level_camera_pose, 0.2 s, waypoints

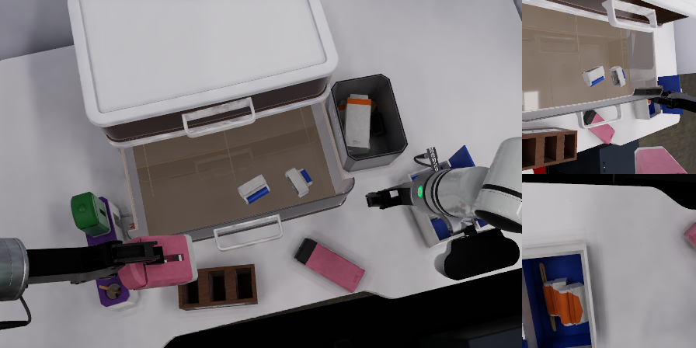R 204 844 211, -13 96 24, -96 -6 -29, 55. L -133 619 79, 70 70 14, 69 -71 14, 33. Camera 978, 0 96 28, 100 0 0
R551711303487596524404494471055 L467655270570570514569429514033

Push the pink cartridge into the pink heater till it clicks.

R553709294487598515407494463055 L467655270569570514569429514001
